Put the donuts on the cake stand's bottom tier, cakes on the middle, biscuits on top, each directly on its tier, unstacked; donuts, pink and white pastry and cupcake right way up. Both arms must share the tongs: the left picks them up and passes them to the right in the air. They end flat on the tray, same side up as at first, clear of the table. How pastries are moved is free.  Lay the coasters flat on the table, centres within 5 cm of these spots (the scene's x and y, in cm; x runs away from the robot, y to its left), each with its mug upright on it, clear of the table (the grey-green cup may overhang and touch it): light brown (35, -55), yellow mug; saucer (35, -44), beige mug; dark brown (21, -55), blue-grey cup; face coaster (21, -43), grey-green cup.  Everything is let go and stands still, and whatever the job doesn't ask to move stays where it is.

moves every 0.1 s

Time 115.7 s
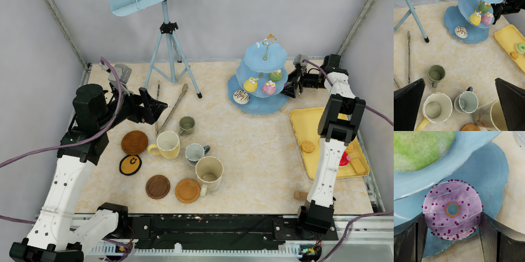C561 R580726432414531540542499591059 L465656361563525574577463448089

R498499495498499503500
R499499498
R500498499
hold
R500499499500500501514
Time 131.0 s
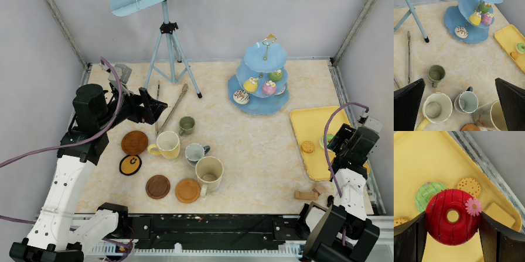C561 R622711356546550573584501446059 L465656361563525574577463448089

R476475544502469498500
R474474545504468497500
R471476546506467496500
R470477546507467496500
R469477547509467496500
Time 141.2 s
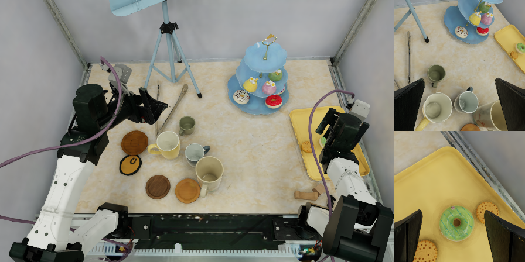C561 R618706367553540575582497443076 L465656361563525574577463448089

R508500497501513502500
R507501498502511502500
R507502499503510501500
R506506500503508501500
R505510501504507501500
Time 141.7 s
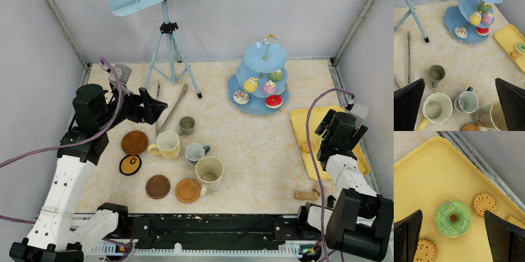C561 R619710366558545568577496437076 L465656361563525574577463448089

R504506501505506500500
R503507501505505500500
R502508500505504499500
R503507500505503499500
R503507499505503500500
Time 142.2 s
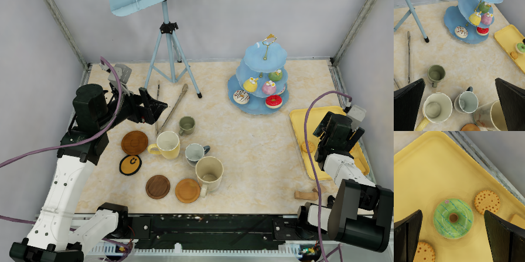C561 R619715366559545567576496435076 L465656361563525574577463448089

R503504500506503499500
R503503501506503499500
R503505500505503500500
R503506499505503500500
R502504499505503500500
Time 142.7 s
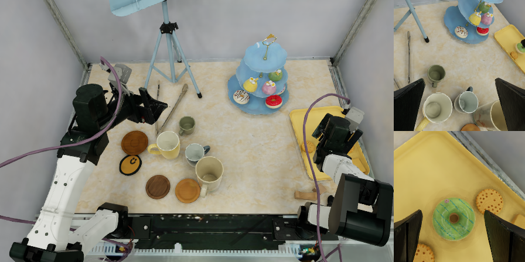C561 R619718366559545567576496435076 L465656361563525574577463448089

R502502499505503500500
R503499499505503500500
R503497500505503499500
R502498499505503500500
R502499498504503500500
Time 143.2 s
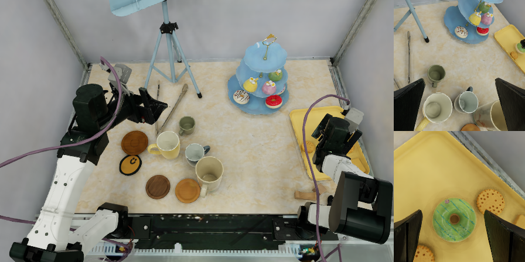C561 R619718367559544567576497435076 L465656361563525574577463448089

R502499498504503500500
R502499498504503500500
R502499498504503500500
R502499498504503500500
R502500497503503500500
R502499498503502500500
R502498499
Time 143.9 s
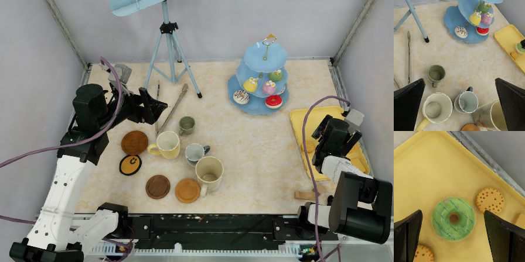C561 R619719366560543567575498434076 L465656361563525574577463448089

R501497500
R501498499
R501499499
R501498499
R501498499
R501498499
R501498499
R501498499
R501498499
R501498500
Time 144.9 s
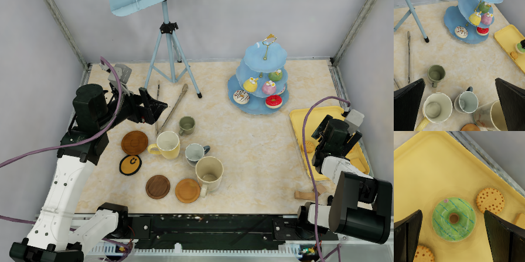C561 R619719366560543567575499434076 L465656361563525574577463448089

R501497500
R502497500
R502498500
R502498500
R501498500
hold
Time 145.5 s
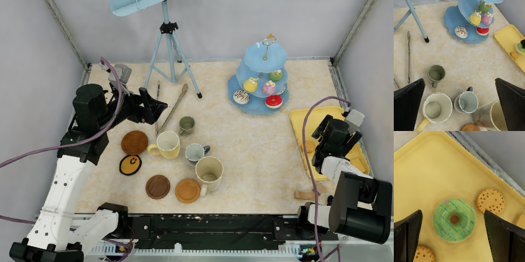C561 R619718366560542568575499434076 L465656361563525574577463448089

hold
R501501499500502499505
R501503499500503499505
R500506499500504500507
R499509500500505500500
R499512500500505500500
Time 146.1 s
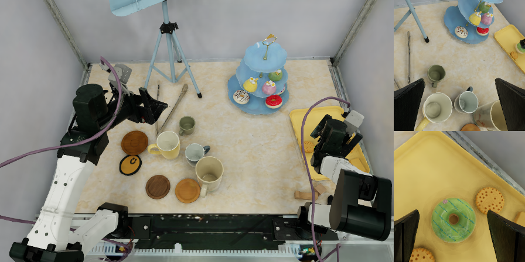C561 R619720366563542566572499431083 L465656361563525574577463448089

R499513499500505500500
R500514499500504500500
R500514500500503500500
R500514501
R500513502
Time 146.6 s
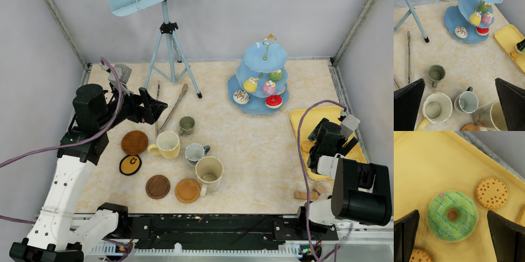C561 R619726365565543562570498428083 L465656361563525574577463448089

R500508502
R500506503
R500505503
R499507502
R499509501
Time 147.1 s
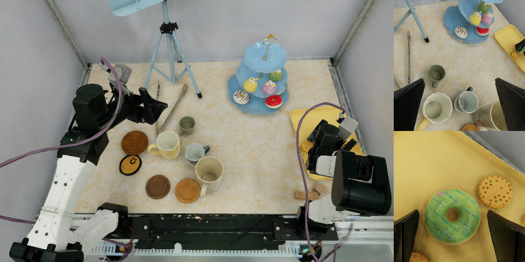C561 R619729366565542563569499428083 L465656361563525574577463448089

R499509501
R499508501
R499505501
R499502502
R499500502501500499495
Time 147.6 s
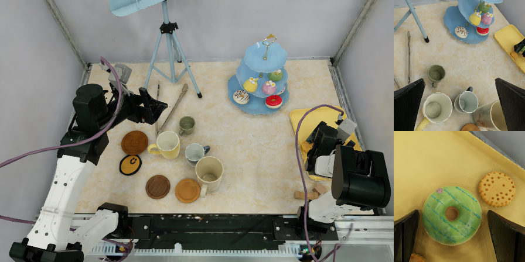C561 R620731366566542563569499428083 L465656361563525574577463448089

R499501501500500499495
R499502501500500500492
R499503500499500500492
R499503500499500500492
R499503500499500500492
